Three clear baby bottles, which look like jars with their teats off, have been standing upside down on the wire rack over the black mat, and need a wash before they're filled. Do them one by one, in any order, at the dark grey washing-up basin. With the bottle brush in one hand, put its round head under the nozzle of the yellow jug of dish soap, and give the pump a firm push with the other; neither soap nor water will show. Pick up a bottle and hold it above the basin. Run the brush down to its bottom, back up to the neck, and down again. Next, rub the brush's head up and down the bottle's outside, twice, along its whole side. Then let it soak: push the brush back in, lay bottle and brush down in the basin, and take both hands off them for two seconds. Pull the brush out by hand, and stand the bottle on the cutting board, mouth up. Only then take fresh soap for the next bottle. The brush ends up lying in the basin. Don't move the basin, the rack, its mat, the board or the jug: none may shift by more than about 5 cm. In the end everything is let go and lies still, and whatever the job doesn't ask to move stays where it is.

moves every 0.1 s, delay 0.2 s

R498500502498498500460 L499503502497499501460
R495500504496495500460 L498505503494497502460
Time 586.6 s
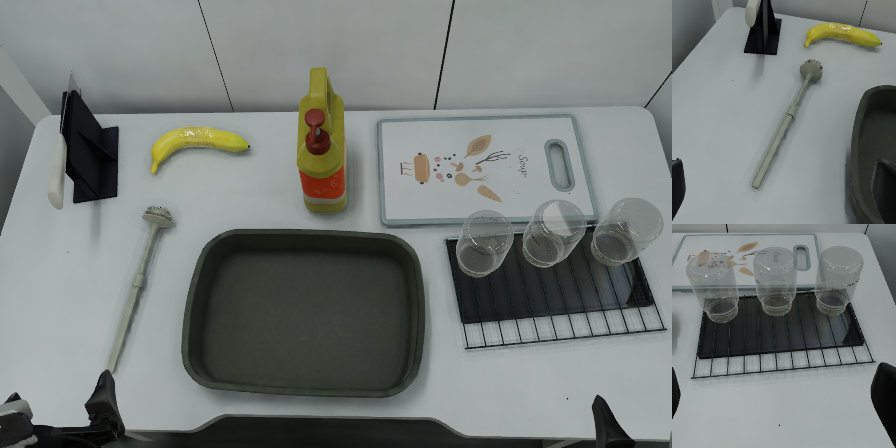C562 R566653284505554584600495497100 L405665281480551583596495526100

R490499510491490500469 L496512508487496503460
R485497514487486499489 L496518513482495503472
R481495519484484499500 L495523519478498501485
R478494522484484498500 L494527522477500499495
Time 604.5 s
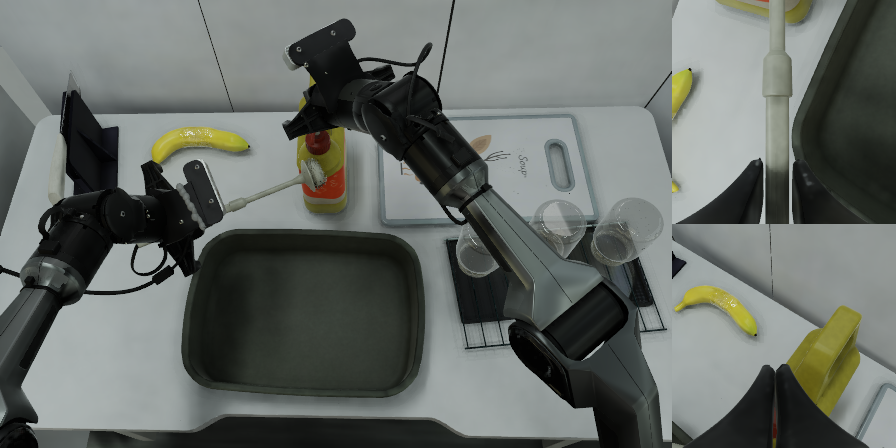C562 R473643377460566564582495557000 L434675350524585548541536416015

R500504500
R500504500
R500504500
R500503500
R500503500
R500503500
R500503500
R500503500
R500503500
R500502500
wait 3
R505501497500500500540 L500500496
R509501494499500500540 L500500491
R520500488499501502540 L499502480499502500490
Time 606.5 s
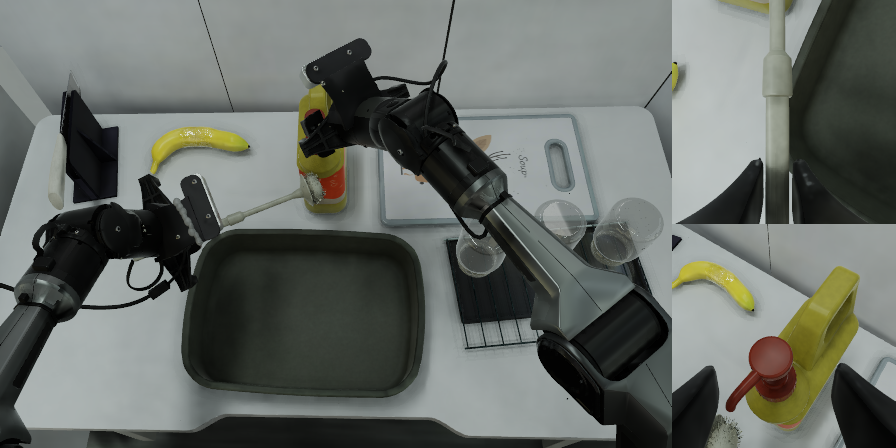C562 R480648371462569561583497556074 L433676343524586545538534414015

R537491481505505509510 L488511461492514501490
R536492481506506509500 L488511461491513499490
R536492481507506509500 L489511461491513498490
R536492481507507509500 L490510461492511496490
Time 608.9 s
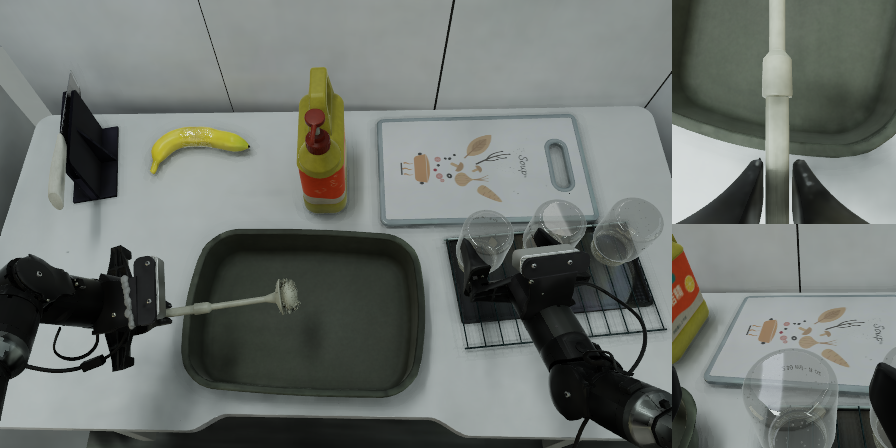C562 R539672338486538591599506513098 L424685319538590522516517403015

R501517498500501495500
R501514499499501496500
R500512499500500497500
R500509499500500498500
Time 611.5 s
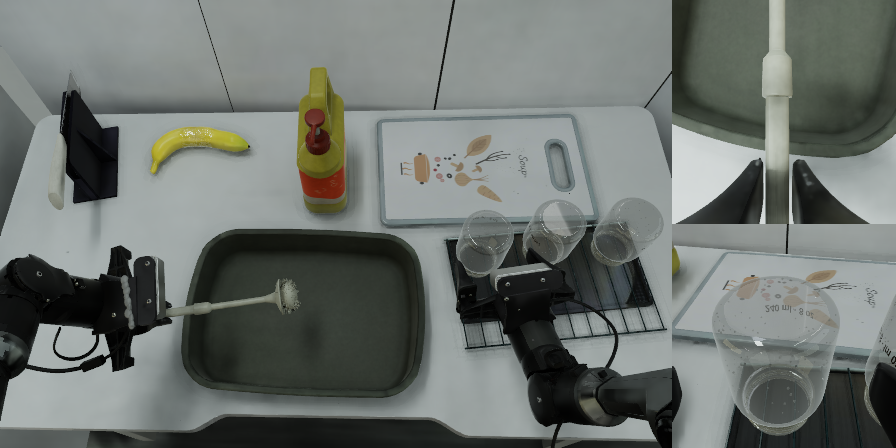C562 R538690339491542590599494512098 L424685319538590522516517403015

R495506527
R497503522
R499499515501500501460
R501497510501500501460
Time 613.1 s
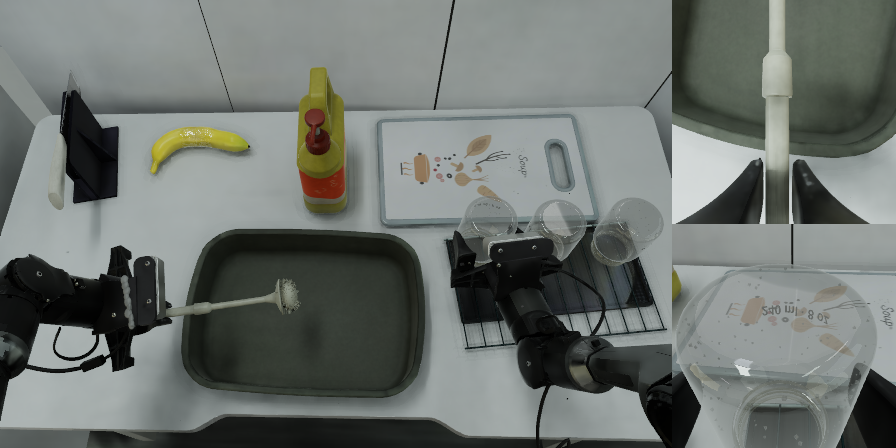C562 R535682348488541590599505510075 L424685319538590522516517403015

R485475492497504526490
R484476492497504526490
R484479491496504526490
R483481491495504526490
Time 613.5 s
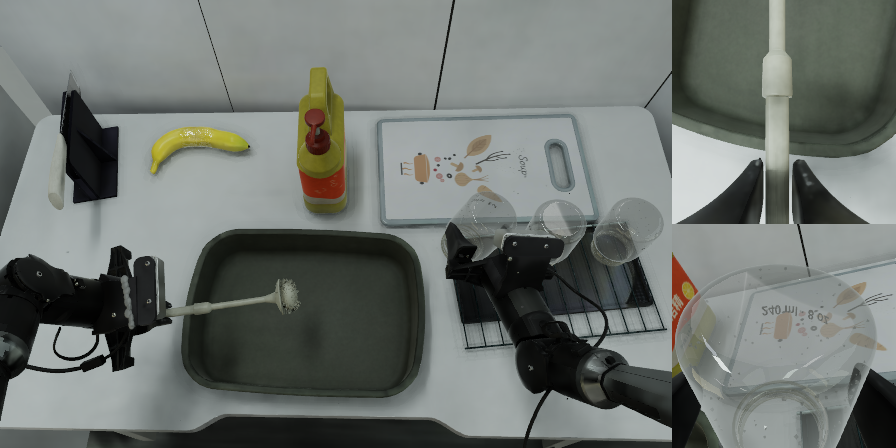C562 R533675346482541590595532505075 L424685319538590522516517403015

R483484490494504526490
R482486490493503526490
R481489489491503525490
R481491489490503524490
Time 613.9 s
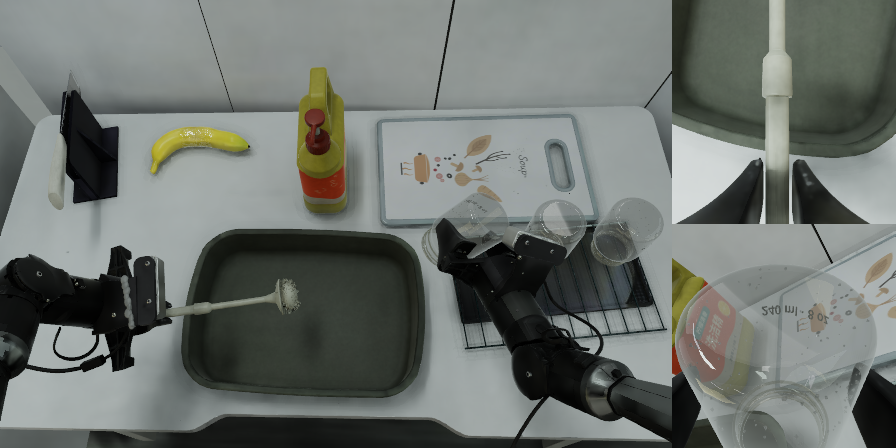C562 R530671343475541588583556497075 L424685319538590522516517403015

R480494488489503524490
R480496487488503523490
R479499487487503523490
R479500487487504522490
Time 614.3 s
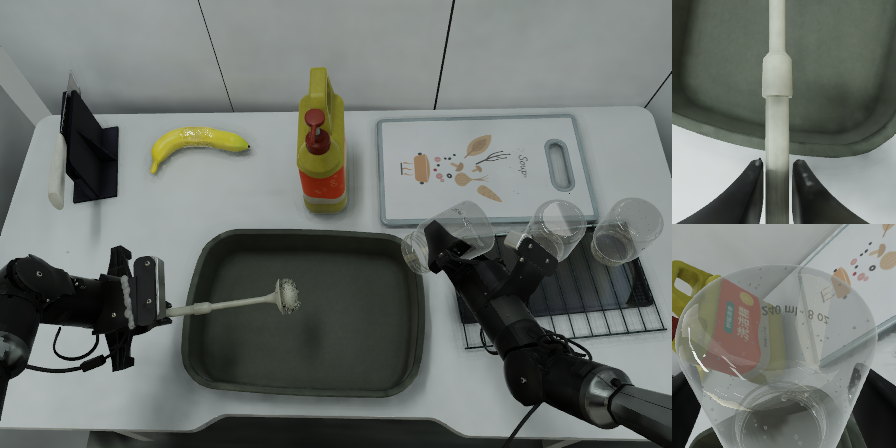C562 R525671341468544584566574486075 L424685319538590522516517403015

R478502486486504522490
R478504486485504521490
R478507486484504520490 L503500501
R477509486483505519490 L505501501
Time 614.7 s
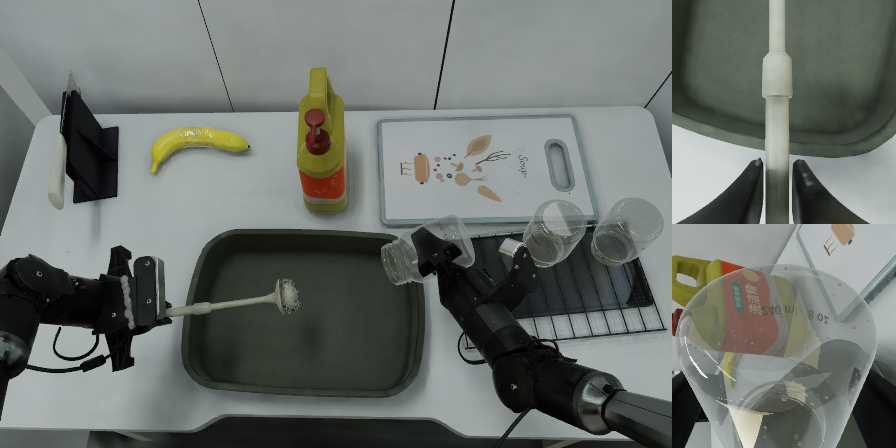C562 R521674338460548578546584472075 L424685319538590522516517403015

R477510485482505519490 L509501502
R478510485482505518490 L512502502
R478509487485505515490 L512502503
R480508490488504511490 L510502503
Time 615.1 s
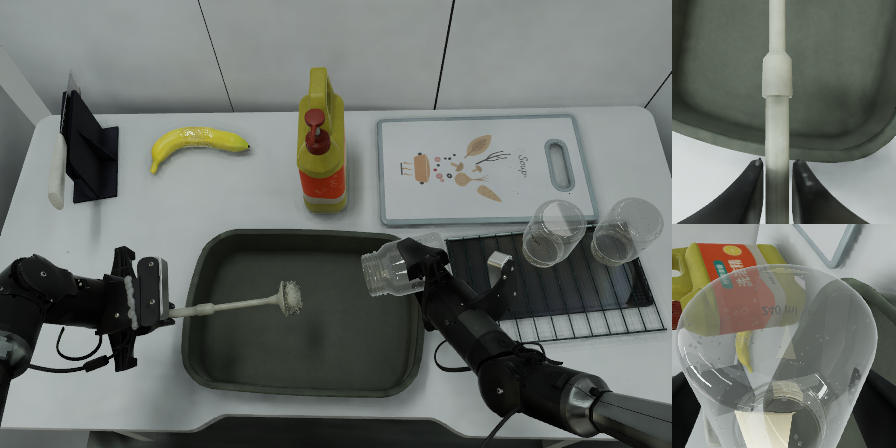C562 R515679334454552572526585454075 L426685319538590521515516403015

R483506492491503508490 L507501503
R486504493493502507490 L506501502500500500490
R488503494494502505490 L505501502
R491502496496501503490 L504501501
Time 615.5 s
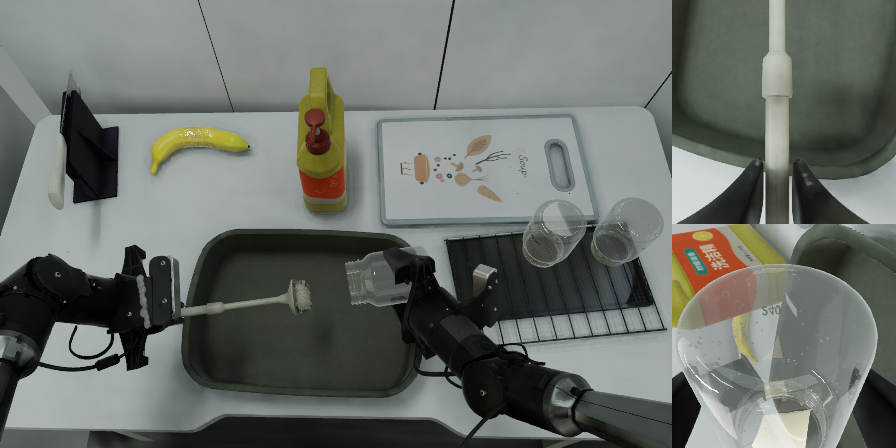C562 R510682332451555568515582444075 L428686319538590521515516403015

R492501497 L504501501
R491501497 L504501501
R489501496 L504501502
R490501496500500501490 L504501502
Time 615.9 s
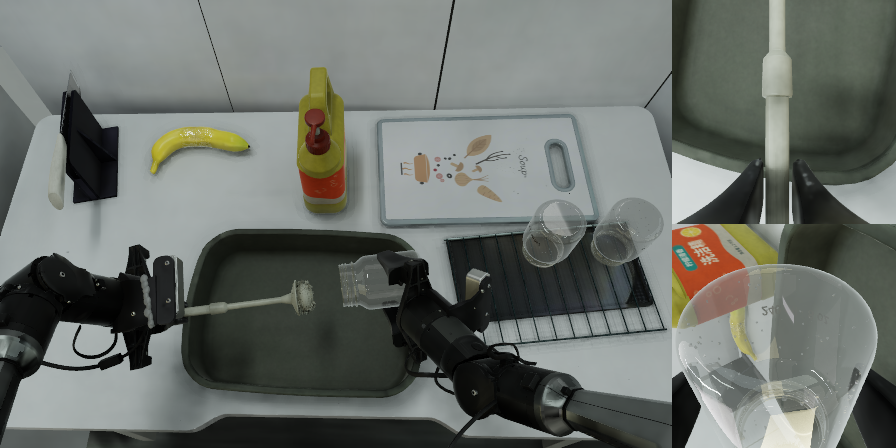C562 R508683331451556567512580441075 L430686319538590521515517403015

R493500498 L503501502
R496498500 L502501501
R498497501 L501501501
R498497500 L501501501
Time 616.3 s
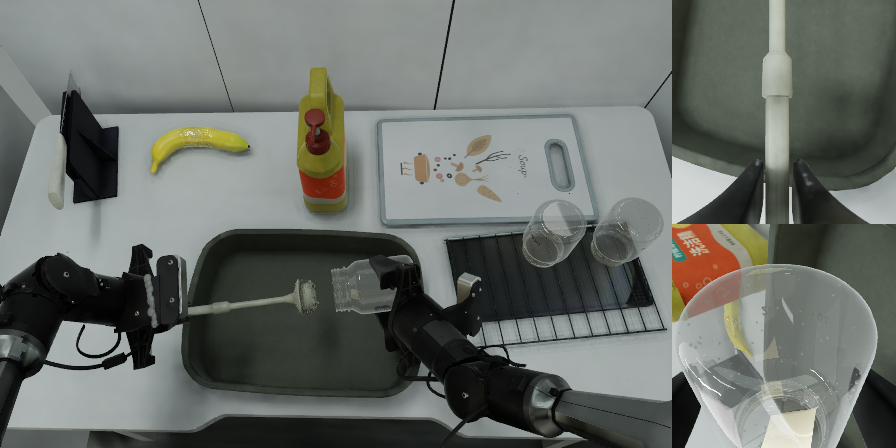C562 R506685330451557566512580441075 L430686320538590521515517403015

R498497500
R498497500
R499497500
R499498500
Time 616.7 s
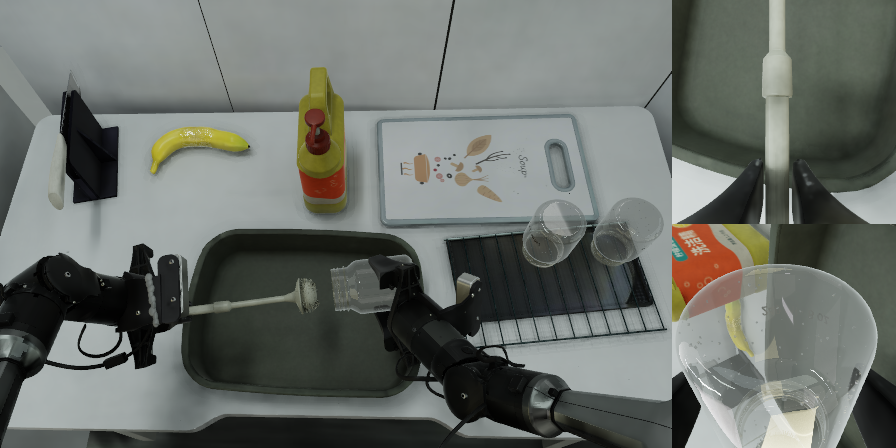C562 R506684330450556566511580441075 L431686320538590522515517403015

hold
hold
hold
hold
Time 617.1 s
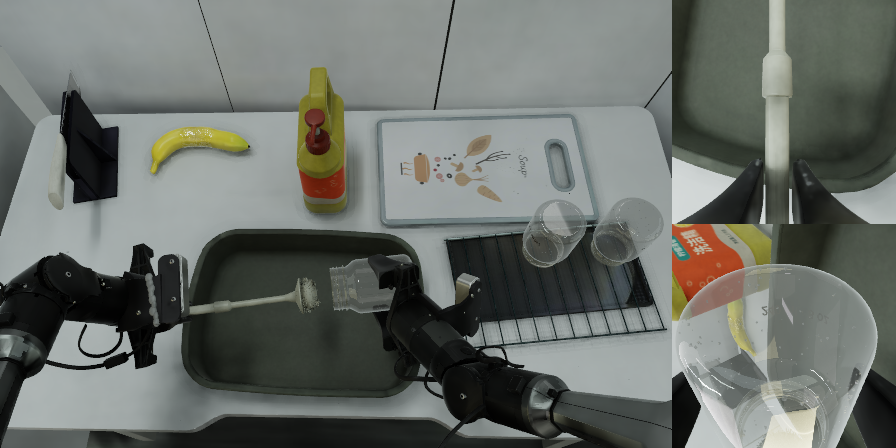C562 R506684330450556567510580441075 L431686320538590521516517403015

L503500502
L506500504
L508499505500501501490
L508498507
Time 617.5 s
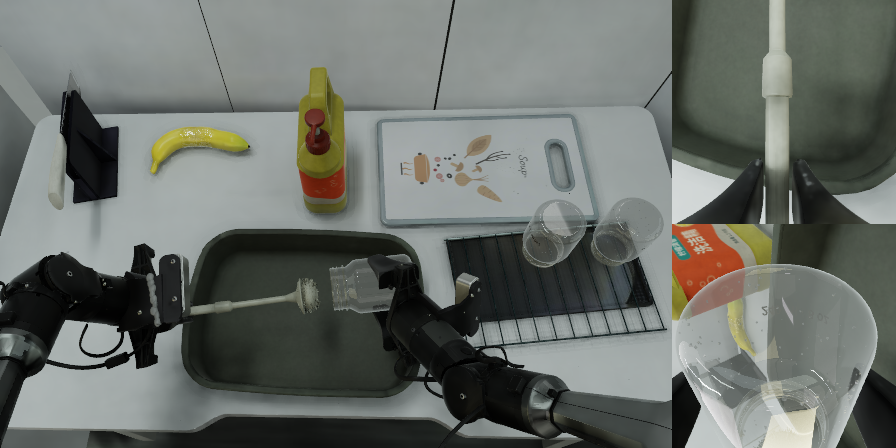C562 R505684330450556567511580441075 L432686320538590521515516402015

L507497508
L505496508
L505496508
L505496508502500502490
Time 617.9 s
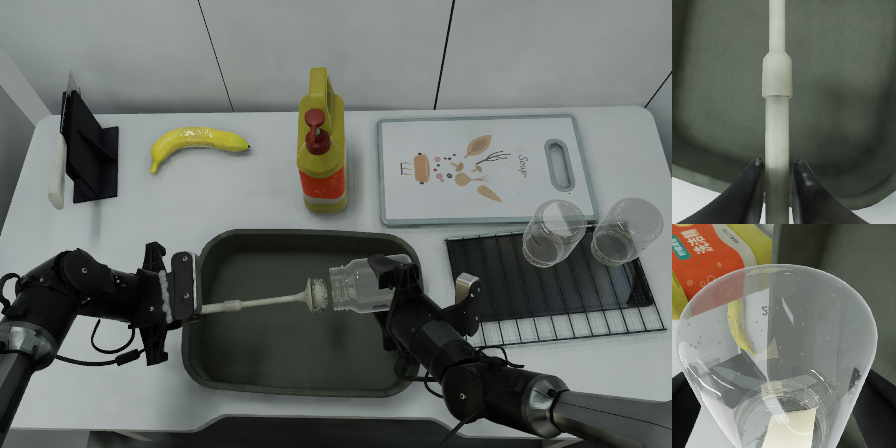C562 R505684330450556567511580441075 L434687321538590520515515402015

L504496507
L502496506
L500497505
L499497505
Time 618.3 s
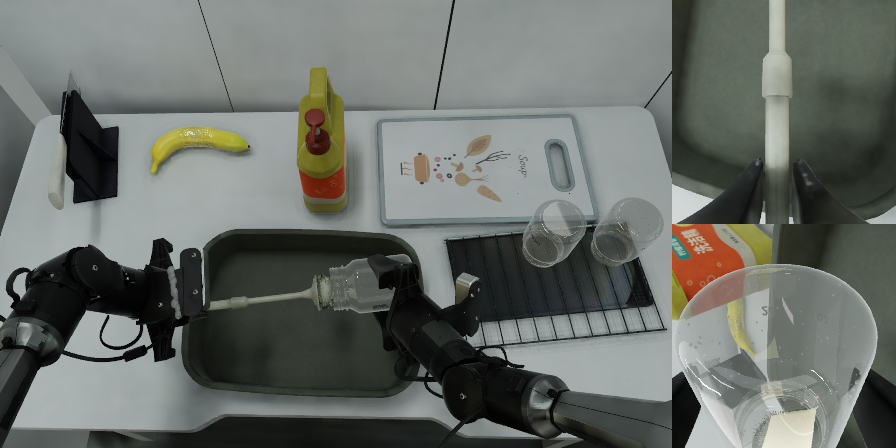C562 R505684330450556567511580441075 L436687322537591520515515402015

L498497504
L499497504
L499497503
L499498502
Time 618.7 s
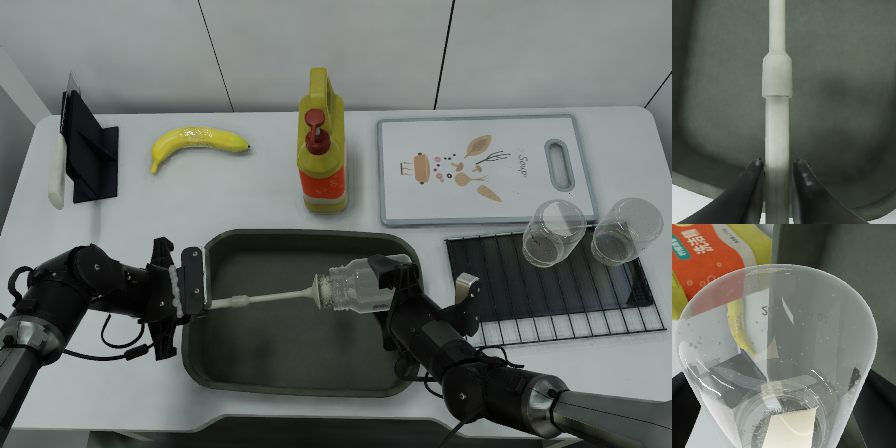C562 R505684330450556567511580441075 L436686322537591520514516402015

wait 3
L502499502
L505498503500500501490
L508498503
L509500502
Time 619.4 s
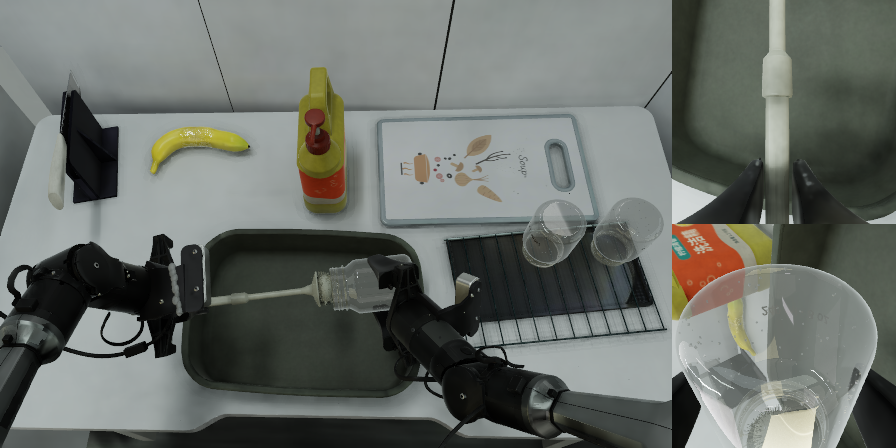C562 R505684330450556567511580441075 L437685323536591521514517402015

L507501501
L507501500
L508501499
L508501499
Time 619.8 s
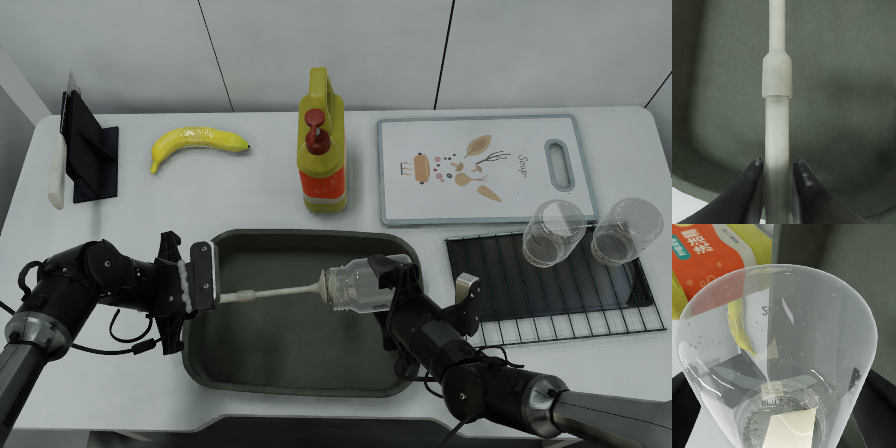C562 R505684330450556567511580441075 L439685324536591521514517402015

L507501500
L506501500
L504501500
L503501500
